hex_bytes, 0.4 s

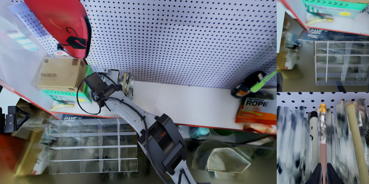R -122 610 365, 4 73 68, 100 3 -9, 8. L -396 408 138, -1 89 45, 100 -1 5, 98. Camera 706, 0 88 48, 100 0 0

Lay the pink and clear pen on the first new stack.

7E5804818800800800FFF800800800800800800000
